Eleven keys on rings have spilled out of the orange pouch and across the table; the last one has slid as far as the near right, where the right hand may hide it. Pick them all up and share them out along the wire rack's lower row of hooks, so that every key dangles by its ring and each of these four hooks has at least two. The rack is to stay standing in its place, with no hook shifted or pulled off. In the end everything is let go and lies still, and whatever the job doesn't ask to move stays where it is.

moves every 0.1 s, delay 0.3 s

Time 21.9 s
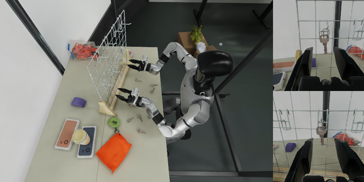C559 R488665410401489512512498599036e561648427 L480663354405485528528505596036e547682304

R524571507493504467500 L520554500488503468500
R525571507493504467500 L520555498488503469500
R524564507494504471500e505509502 L520555498488503468500
R523558506495503474500e504510501 L520554498488503469500
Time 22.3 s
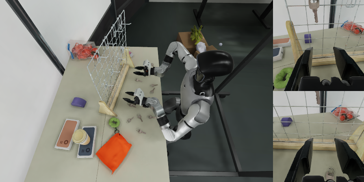C559 R495688412405526517518501598036e564649429 L486679357408523533535506594036e549682301

R516541503496502482500 L519553499488503469500
R510528501497501487500 L519552497488502471500
R508518500499501492500 L515542497491501476500
R506511500500500495500 L512533496493500482500
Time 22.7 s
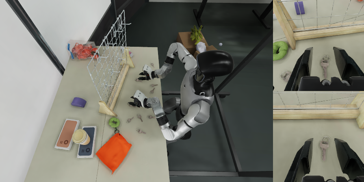C559 R502705414415550518522501598036e564650429 L491694358422553532541505591036e548682302

R504506499 L506519495496500490500
R504505500 L503510496498499495500
R504505500 L501505497
R504505500 L500503497
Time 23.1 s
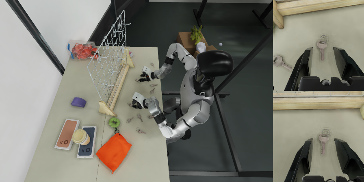C559 R503709414418555518522501597036e564651429 L495705358436572528543503590036e546682305

R503504500 L500503497
R502502499 L500503497
R502502499 L500502497
L500502498
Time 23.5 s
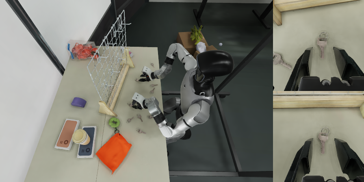C559 R503710415419555518522500597036e564651429 L495706358437573528543503590036e546682305

L501502499
L501502499
hold
hold
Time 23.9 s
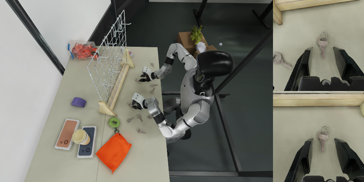C559 R504710415419556518522500598036e564651429 L495706357437573527542503591036e546682305

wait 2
R495505502499503501500 L496505503
R491509504498505501500 L493510504499500501500
R489510506498506501500 L491511504
R490507508499506501500 L491508504498499502500
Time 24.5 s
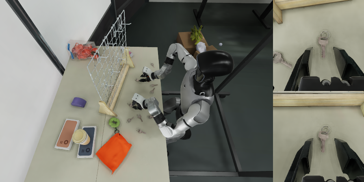C559 R503711414419556518522501597036e563652428 L495708357438574527542502591036e546682306

R492506506499504501500 L493507503
R493506506499504501500 L494507503
R493505506500503501500 L494506503
R495503504e504509500 L495503503
